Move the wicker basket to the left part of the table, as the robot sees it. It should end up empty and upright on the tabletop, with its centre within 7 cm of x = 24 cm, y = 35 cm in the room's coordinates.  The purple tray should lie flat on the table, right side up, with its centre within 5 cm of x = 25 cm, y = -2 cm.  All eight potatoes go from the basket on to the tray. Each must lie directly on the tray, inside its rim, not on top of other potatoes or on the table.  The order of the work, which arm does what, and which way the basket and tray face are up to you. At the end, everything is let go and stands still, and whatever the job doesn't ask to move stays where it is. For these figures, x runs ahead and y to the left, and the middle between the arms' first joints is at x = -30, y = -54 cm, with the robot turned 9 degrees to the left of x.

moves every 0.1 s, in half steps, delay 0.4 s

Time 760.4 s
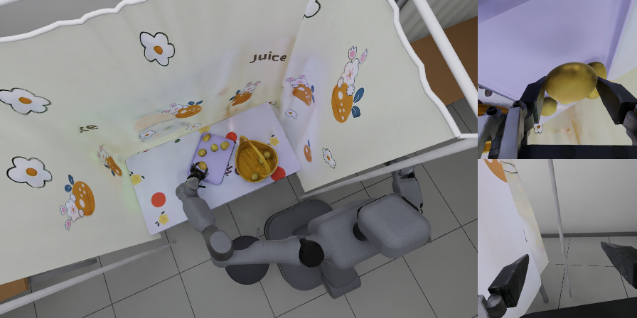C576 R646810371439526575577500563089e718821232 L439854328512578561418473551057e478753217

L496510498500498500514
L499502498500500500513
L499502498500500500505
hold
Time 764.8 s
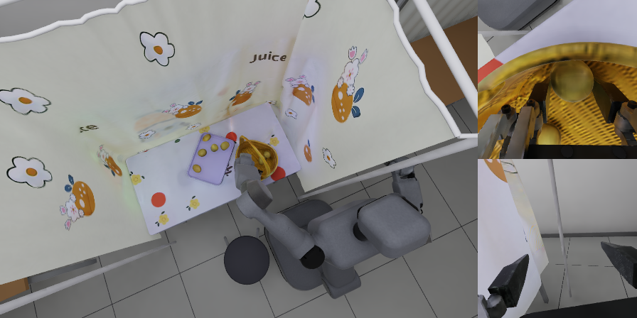C576 R646810371439526575577500563089e718821232 L518863312524597497404524510045e507714264

hold
hold
hold
L489470504502496503490
L479442508506490506490
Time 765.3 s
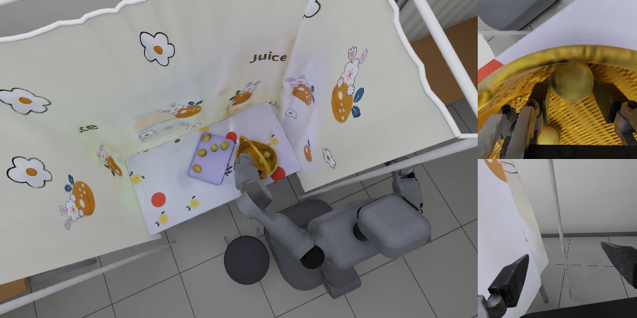C576 R646810371439526575577500563089e718821232 L518863312525597497404525509045e507713264

L452420521512478512490e536432463
L435414527516466516490e543428458
L407416532517456518490
L397424530518448515490
L382448528515440510490
L372468531515436505490e498498492
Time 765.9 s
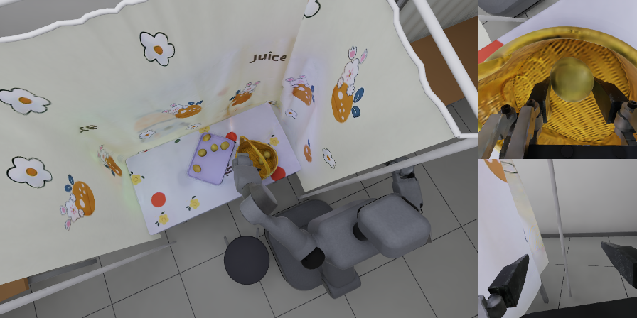C576 R646810371439526575577500563089e718821232 L512851316519598506402519499045e511705258

L365502526512438500490e478526513
L364528522510442497490
L370554519507448491490
L375566520507452491490
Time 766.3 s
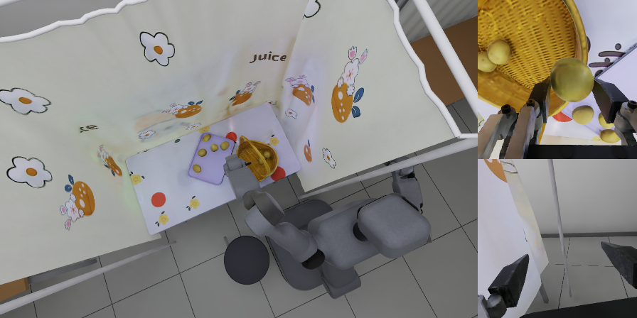C576 R646810371439526575577500563089e718821232 L491838323505597523409514462045e513698251

L388574519506456490490
L399576518505460488490
L421564516504468491490
L439552515503472494490e463570503
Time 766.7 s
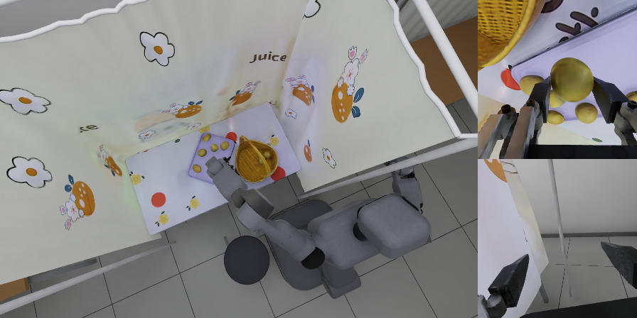C576 R646810371439526575577500563089e718821232 L465844329499595531432522430045e506708255

L468540509503482494490e472550496
L489534504502490496490
L498520501501496497514
L500510500499498498514
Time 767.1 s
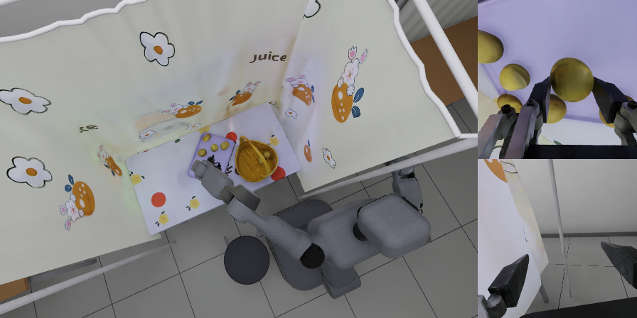C576 R646810371439526575577500563089e718821232 L447858332497594534456529415045e498724260

L500502500500500500512
L501504497500500500505e495502491
L502504496
L502502496
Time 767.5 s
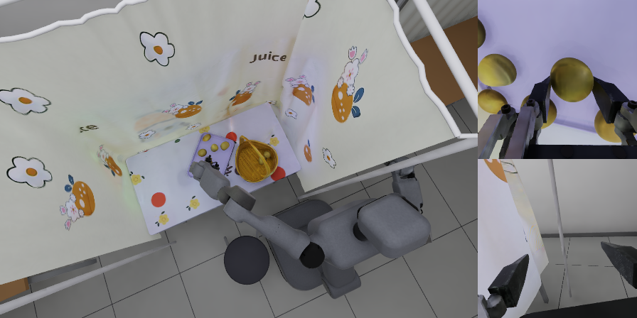C576 R646810371439526575577500563089e718821232 L445863333497594535462531413049e495731260

L503502498
hold
hold
hold
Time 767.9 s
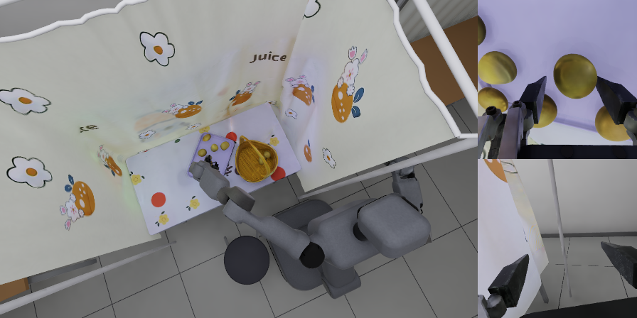C576 R646810371439526575577500563089e718821232 L444863333497594535463532413058e494731260

hold
hold
L499480491
L502458483499498498500
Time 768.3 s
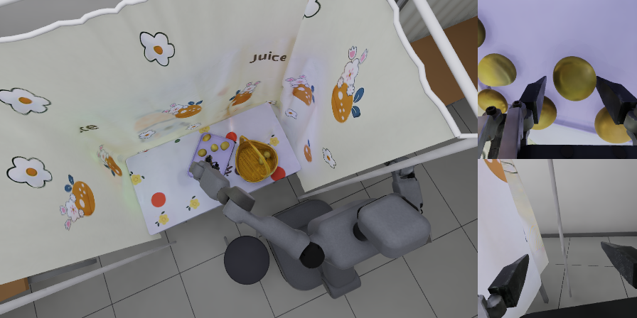C576 R646810371439526575577500563089e718821232 L445864333497594535462531413058e494730259

L523450484504490491500
L547456489507482484500
L581450484507478477500e492452428
L605436485509476472500e494446411
L629432498513474462500
L636438503510476457500
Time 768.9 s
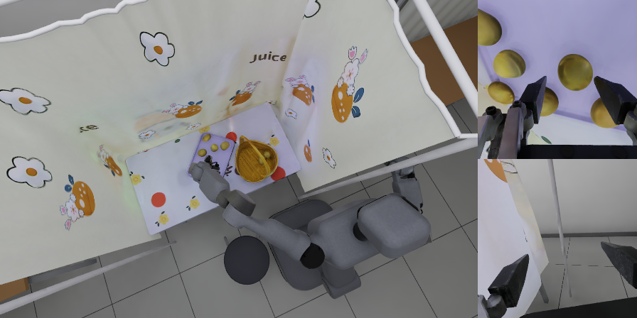C576 R646810371439526575577500563089e718821232 L447856331499593536468534412058e494724254

L640460506506474450500
L641476514505472446500e473524442
L641506519500470442500e459554454
L642522528500468437500
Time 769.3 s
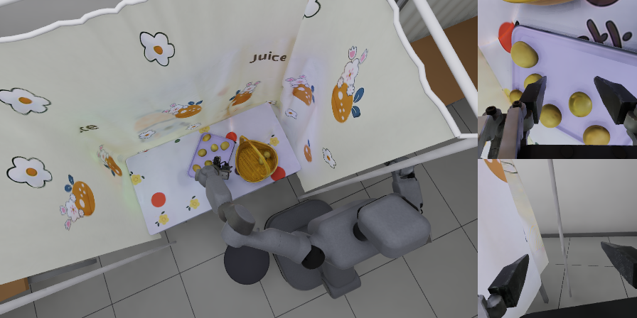C576 R646810371439526575577500563089e718821232 L468844329512589543494544410058e493716240

L636542526498468441500
L628554520494468443500
L613552515495472452500e473572514
L597550510493476460500e478568510
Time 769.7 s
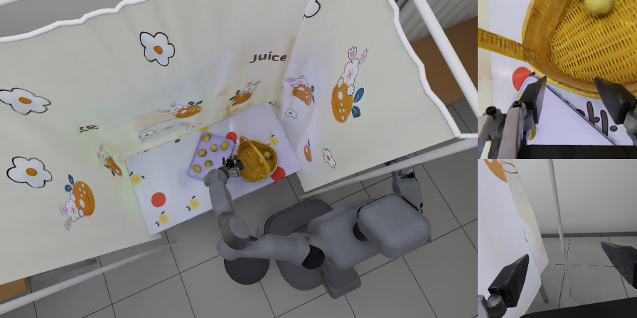C576 R646810371439526575577500563089e718821232 L496841333535578551532541415058e489720231

L575536509494480471500
L557528506497486479500
L530514503498492489500
L512506500
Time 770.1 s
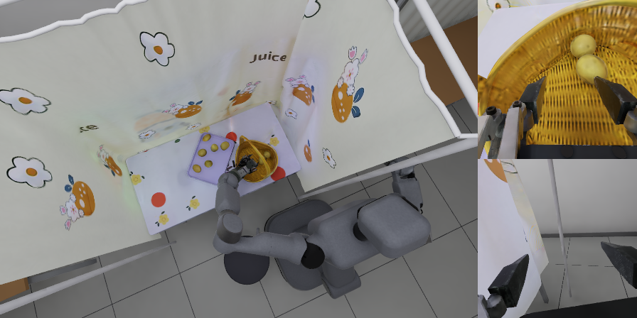C576 R646810371439526575577500563089e718821232 L520850337550564559562521425058e484732234

hold
hold
hold
L518518519502508503505
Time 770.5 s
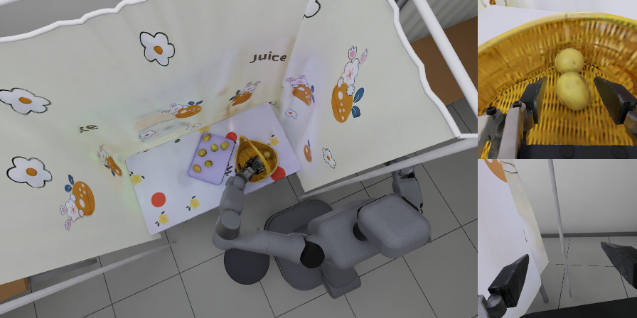C576 R646810371439526575577500563089e718821232 L529854338552559562571511430058e482739236

L537538539502516508505
L539544542502512508500
L530540538502504503500
L516522519501502502460
L501506506500500500460
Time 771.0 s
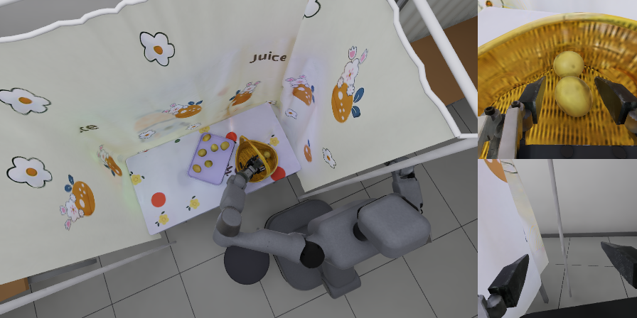C576 R646810371439526575577500563089e718821232 L532856341554559560568513427060e483739240

L494498501500500500460e494506490
L496500500500500500460e494506490
L496500500501500502460
L496502500501500502460
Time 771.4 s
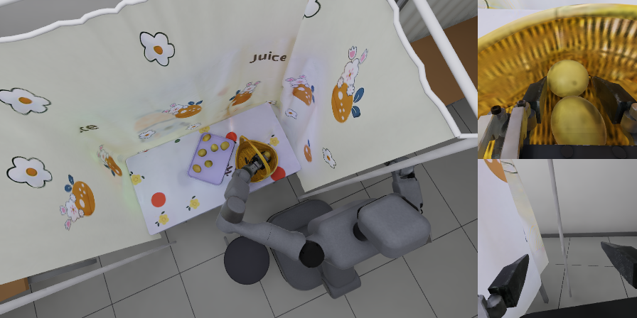C576 R646810371439526575577500563089e718821232 L538862346554560559564515425049e486743250

hold
hold
hold
L488470495501494497490
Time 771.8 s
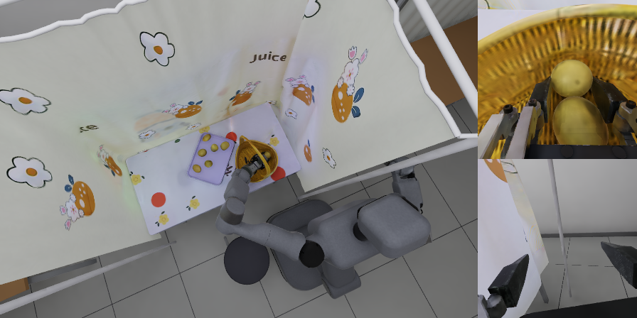C576 R646810371439526575577500563089e718821232 L537862346554560559564515425044e485744249

L477442493501490495490
L442422492501480490490
L413420491502472487490
L383428490502466492490
L376436490501466495490e488500389
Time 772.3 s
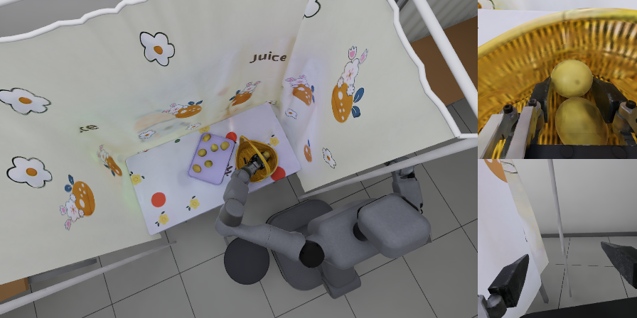C576 R646810371439526575577500563089e718821232 L535859346553559560566515427044e484742245

L367446490499466503490e494504399
L361456493499464510490
L358482496493462520490
L359514490487462526490
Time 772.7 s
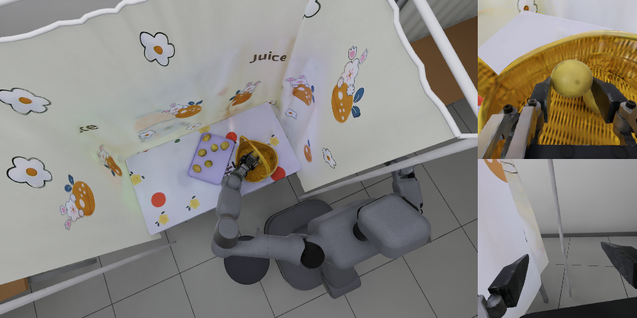C576 R646810371439526575577500563089e718821232 L515845344543556571581510442044e481738227

L377550489485466523490
L388580487483468519490
L415590485484472509490e492526542
L435582488491476501490e491534536
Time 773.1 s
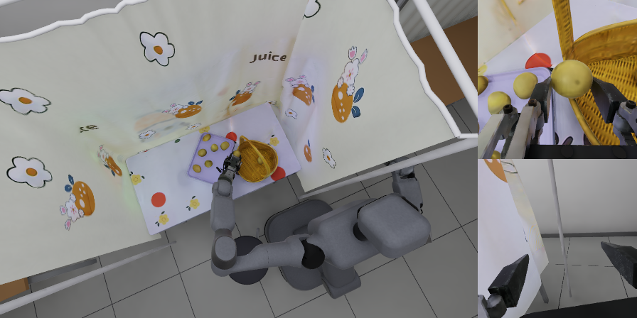C576 R646810371439526575577500563089e718821232 L487840342517562577592517465044e481738213

L459562494496484498490
L480550498497492499490
L493526504499496498514
L498512501500498500514
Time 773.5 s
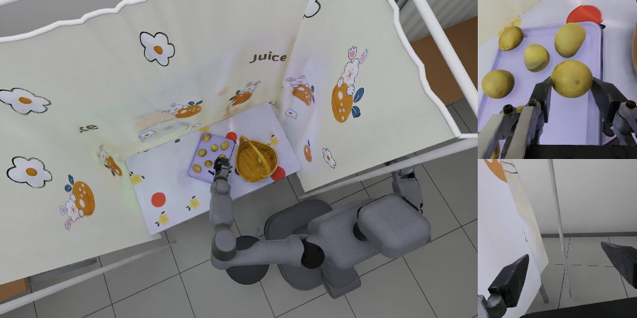C576 R646810371439526575577500563089e718821232 L466854339494570571596524484044e480740219

L499500503500500500512
L502498503500502500505
L502498503
hold
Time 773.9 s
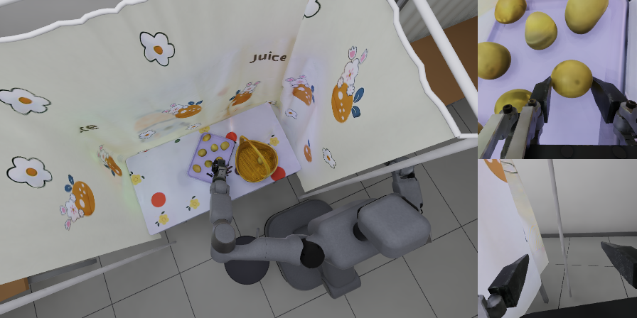C576 R646810371439526575577500563089e718821232 L462863338491571570597523490048e479744224

hold
hold
hold
hold
